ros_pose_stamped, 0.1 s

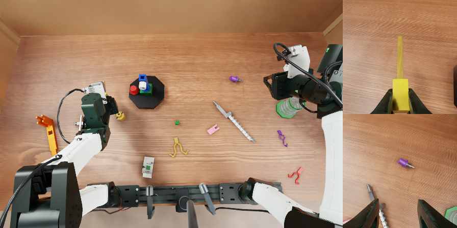R 342 -286 276, 64 16 -75, 24 -97 -1, 37. L 373 292 91, 80 17 -57, 21 -98 0, 14. Camera 61 25 785, 32 0 -95, -2 -100 -1
right_pose: {position: {x: 0.3419, y: -0.2855, z: 0.2761}, orientation: {x: -0.929, y: -0.112, z: -0.349, w: 0.045}}
right_gripper: {position: 0.0369}
left_pose: {position: {x: 0.3732, y: 0.2916, z: 0.0906}, orientation: {x: -0.881, y: -0.093, z: -0.461, w: 0.050}}
left_gripper: {position: 0.0140}

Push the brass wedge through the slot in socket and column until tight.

right_gripper: {position: 0.0365}
left_pose: {position: {x: 0.3247, y: 0.2376, z: 0.0846}, orientation: {x: -0.875, y: -0.034, z: -0.483, w: 0.016}}
left_gripper: {position: 0.0000}
